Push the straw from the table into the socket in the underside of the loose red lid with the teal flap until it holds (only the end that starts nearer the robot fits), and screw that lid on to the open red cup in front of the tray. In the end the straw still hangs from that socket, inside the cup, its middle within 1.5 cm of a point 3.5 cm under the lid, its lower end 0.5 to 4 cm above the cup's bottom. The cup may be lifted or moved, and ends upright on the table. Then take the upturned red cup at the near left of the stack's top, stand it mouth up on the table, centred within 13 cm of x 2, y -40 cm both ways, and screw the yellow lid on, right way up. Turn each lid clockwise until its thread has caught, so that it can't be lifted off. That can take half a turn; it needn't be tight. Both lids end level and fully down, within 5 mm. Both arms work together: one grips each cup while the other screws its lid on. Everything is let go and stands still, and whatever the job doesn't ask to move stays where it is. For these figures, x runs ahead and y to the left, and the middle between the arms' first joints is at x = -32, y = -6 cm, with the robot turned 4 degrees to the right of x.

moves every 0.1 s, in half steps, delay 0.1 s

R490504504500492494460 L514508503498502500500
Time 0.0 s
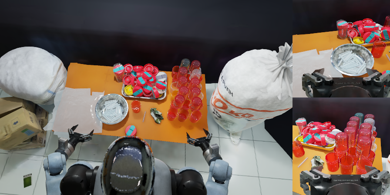C566 R572781325481558579598503522104e558743179 L408784330524561576596499471104e415746187

R482508507502486490460 L530516509496502502500
R463516514501472482460e576470505 L567534519490504504500e459498514
R449524518501460472460e605466515 L597546526488508505500e427500527
R435528521500452466460 L625556528486512503500
R429530523500448464471 L633562530482512503500
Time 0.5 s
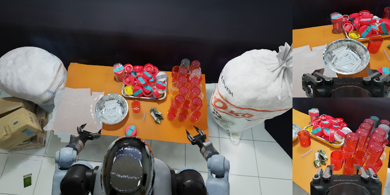C566 R565784329474562574589486543042e573739183 L421792335523566571595500469104e403745194

R427528527502446462487 L641580522476522511500e250444718
R429528527502446462500 L645594515475532517500e300468777
R427528527500446464500 L627594512475554529500e354454807
R427528527500444464500 L605584513480570535500e409426822
R431530527502446462500 L565568517486582539500e446386803
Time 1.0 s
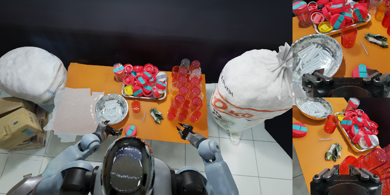C566 R547791336464572560548460578021e601735204 L453807340533578553585500447104e362736239

R433530527502446462500 L539562512486594543500e479354789
R431530527500446462500 L506556508488606549500e502326772
R433528531502446462500 L480554509490616554500e525330743
R431528533502444464500 L455550512495624560500e544340718
R432530537500444466500 L439546515495628562500e565354699
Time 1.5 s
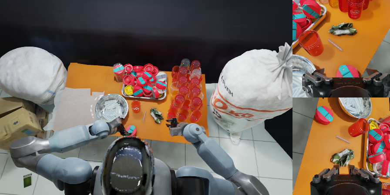C566 R529800342467584543489452587021e614736241 L471815338544586525541506409104e360722284

R434534541499444468500 L433538521499624558500e582374674
R436538543497442468500 L445530525500612552500e595400648
R440544547495442470500 L471522521504594540500e595436614
R442548549493444472500 L500518510505582526500
R446552550489444472500e430494637 L514520499509580518500
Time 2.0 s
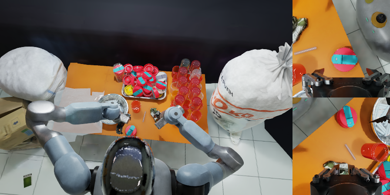C566 R511811352475594522430467563021e598749278 L466823338515599493441503420104e381700320

R448554550487442473500e428474639 L518520499511580516500
R460550552489446472500 L520520495511580516500
R464548546491452476500 L522518499513578511500e568498535
R475536531493468484500e445466577 L514514497510556508500e541504520
R487524521495482488500e471458559 L510512494506534506500
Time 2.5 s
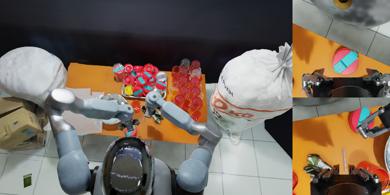C566 R498822361487599505405486528021e581747303 L471827338501600499404501471104e398696332

R503510516498492492500 L506506494502518504500
R498504504
R504502502
hold
hold
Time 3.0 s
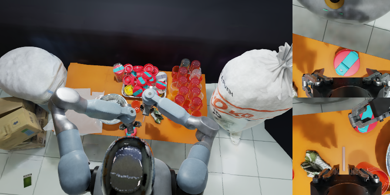C566 R498824364491600503403491523021e577742310 L472829337499600500402499482104e402697334

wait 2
R498520498 L496512500
R494538496 L494524498
R490570490500498498500e484504505 L492548498
R484590491e476510505 L492566498
R494584494 L492566496
R498570496 L496556498
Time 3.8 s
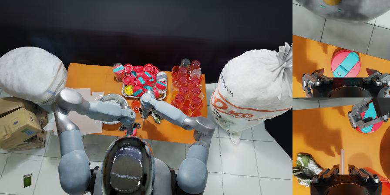C566 R495838363491600504403491522021e574744310 L471838337499600500402499483104e404702334

R500544498 L500538500e502534494
R500522498 L498524500e496526494
R498506500500498500478 L500510500500498500460
R500504500500500500478 L500504502500500500460
R500502498500500500488 L500502502500500500460
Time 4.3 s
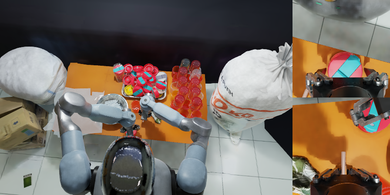C566 R495845363492600503403491522009e571746310 L470845337499600500402499483082e405708333

R500502498500500500491 L500502502500500500460
R500502498500500500491 L502500502500500500460
R500502498500500500491 L502500500500500498460
hold
hold
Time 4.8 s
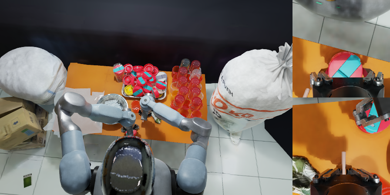C566 R495845363492600503403491522009e571746310 L471845337499600500402499483082e404708333

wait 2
R502486498 L500486500
R502470498 L500470500
R504428502 L502430502500498498490
R504392508 L506400504502496494490
R506382508501518514491 L515396515503482470490e400458453
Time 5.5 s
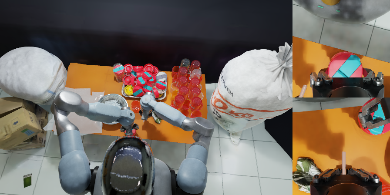C566 R496837361493600502403492522009e575744309 L470836337500600500402500482082e399704331

R508388502499536526491e577458482 L521406519502470452490e362482418
R518422497497548532491e588470458 L515424519499464444490
R512448497498554536491 L527434517499464440490
R512470489494556538491 L517442517499464442490
R512474489494556538491 L517442517501464442490
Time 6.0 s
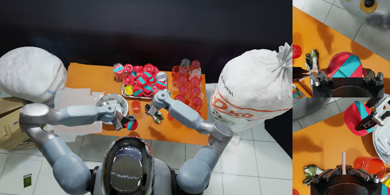C566 R499817361465593508429468562009e595738297 L476814344548587509424546454082e370701309

R514474491494558538491 L517444519499462442490e436528403
R514476489494558538491 L517444517497464440490e452532414
R514476489494556538491 L525448521499466444490
R511476487494554538491 L527458527500468452490
R495476486497534522491e513516433 L533478519499482474490
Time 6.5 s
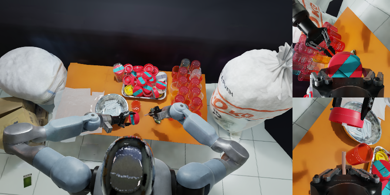C566 R503811359445579526479457588009e607741277 L482800349578556529470573439082e358706292

R479478483498512508491e497518472 L531498513498494494490
R474476493 L523496511
R492488500 L506498506
R498494504 L498502504
R498494504
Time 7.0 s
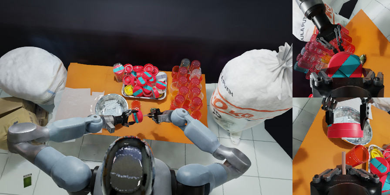C566 R501809357442576530491457590009e608743269 L487799351580551532478574437082e360709293

R498494504
R498496502
R498496502
hold
hold
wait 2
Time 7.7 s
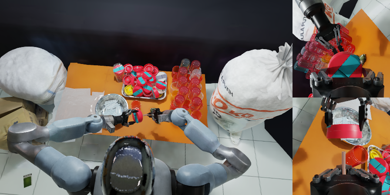C566 R501808357442576531491457590009e608743269 L487799351580551532478574437082e360709294

R490494494
R479488489
R471484485
R471484483
R475488485
R481490487
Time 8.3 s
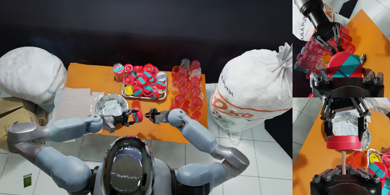C566 R495804355442575531492457590009e607744270 L487799351580551532478574437082e360709294

R485494489
R484492491
R488494493
R492498494
R494498496
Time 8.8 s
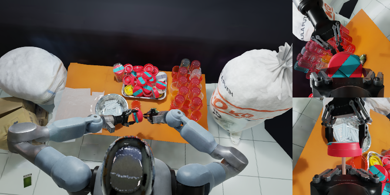C566 R493803354443576531492457590009e606745271 L487799352580551532478574437082e360709294

R494498496
R494498496
R494498496
R496498496
R496498496
R496498496
R496498496
R496498496
R496500498
R498500498
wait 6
R498500498500500500521
R498500498500500500521
R500500500500500500517
R514508507500504498505
R512508507
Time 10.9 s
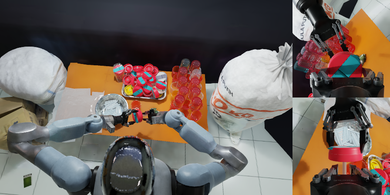C566 R491802353441575530491457590029e606745271 L487799352580551532478574437082e360709293

R508504506
R504500504
R510490500
R518480493
R532472491494506506540 L498496498494496508490
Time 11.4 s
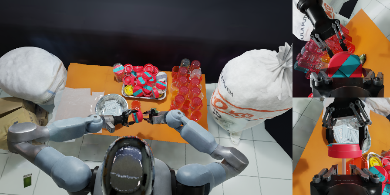C566 R494801353442575531492457590029e607744269 L487799351580551532478574437082e360708294

R544466488491512512540 L494494494489492517490
R544496506483526523540 L496478490483488525490
R535526518473538533540 L493476486475484533490
R533552525468542536532 L497468486475484533490
R531552531472542537519 L501468486475484533490
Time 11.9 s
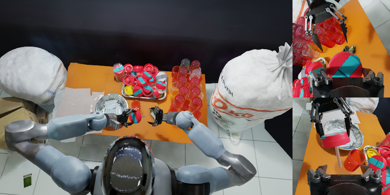C566 R502800354434568533519473594090e610743259 L483799350561573530472556422082e361704297

R515560531478546537506e461556440 L497474488476484535490
R503570532484550537500e443570435 L498472490478484535490e553474576
R469576527496550536500 L492474490476482537490e603346613
R453584528505550530500 L492476492476484537490
R437580519509542526500 L460480512478480549490e690246589
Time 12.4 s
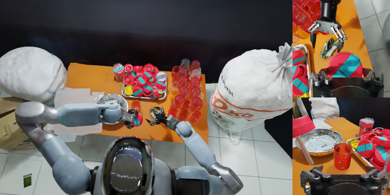C566 R502815364433548556562496578103e597757246 L483794342533593514472524407082e377690315

R437576515509538520500 L455476522478478551490e701286551
R454556510507526512500 L467476526486482541490e663358519
R468540501502516508500 L479482523491488528490
R494520504502508504500e469514489 L486494509495494514490
R494508496 L496498510e522484497
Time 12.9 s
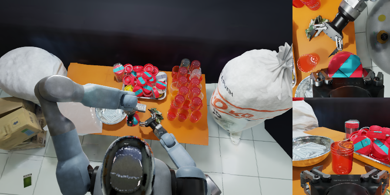C566 R490828368444535575580500560103e577771238 L477790342500600499482499402082e413652327

R504502502 L496500504e510490498
L498498506
L500500504
hold
hold
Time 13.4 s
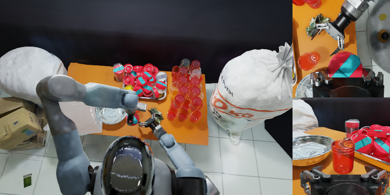C566 R490828368444535575580501560103e575771238 L477790343499600499483499402082e416650327

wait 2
R492504510
R485510521
R472516537 Le534470490
R460524546 Le545462488
R456526552 L492496506
